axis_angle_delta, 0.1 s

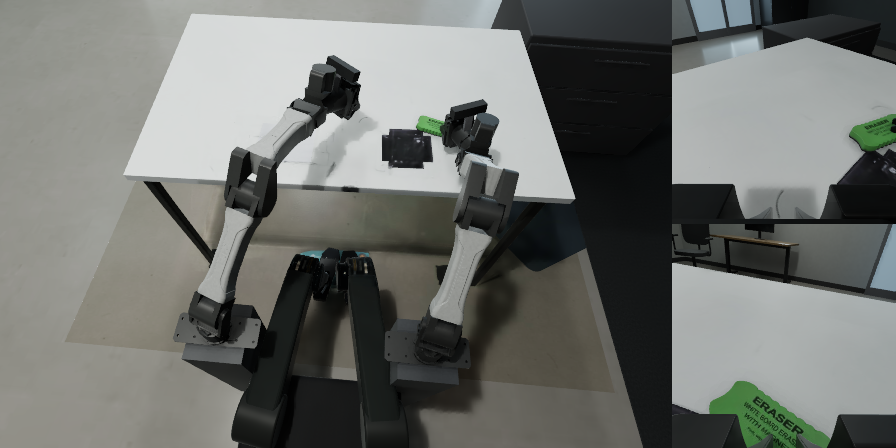R 647 -314 26, 92 32 -21, 34 -94 9, 20. L 639 -31 95, 74 -59 -33, -62 -78 0, 18. Camera -199 -32 852, 50 2 -87, 8 -100 2

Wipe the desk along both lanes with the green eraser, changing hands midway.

right position: -1.4 5.8 -4.5; rotation: 0.28 0.93 0.26 9.4; gripper: 2.1
left position: -0.1 -0.1 0.2; rotation: 0.66 0.44 0.62 0.1; gripper: 2.0
